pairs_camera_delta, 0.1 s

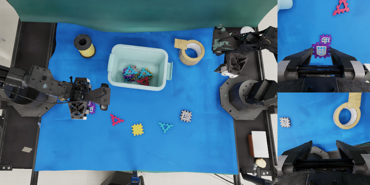R 303 -115 676, -24 16 96, 19 -96 21, 60. L -207 38 716, 5 21 98, -3 98 -21, 44. Camera 819, 2 -21 -98

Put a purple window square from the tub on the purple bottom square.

R: position x=+0 y=+0 z=+0 rotation rx=+0.0 ry=+0.1 rz=+0.0 grip=+1 | L: position x=-31 y=+24 z=+35 rotation rx=-0.1 ry=-0.1 rz=+3.6 grip=-7
